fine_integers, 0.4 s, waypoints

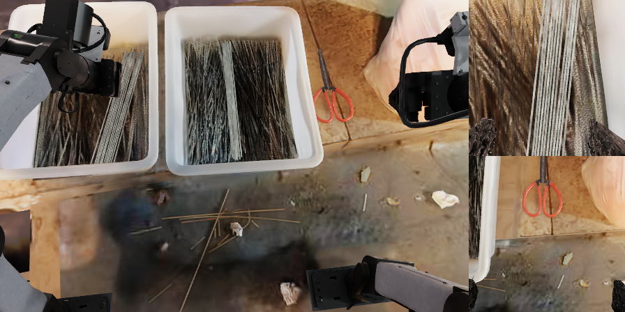R 282 -354 303, 46 0 -89, 1 -100 0, 94. L 455 196 131, 41 -4 -91, -15 -99 -2, 65. Camera 53 -3 743, 33 -9 -94, -10 -99 6
28224,-35419,30294,-30487,-77,-7483,9400,45459,19611,13058,30508,-2376,6655,6515

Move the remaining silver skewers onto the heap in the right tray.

28220,-35415,30300,-30485,-76,-7485,9400,45942,18883,6396,29687,-3511,7685,6566
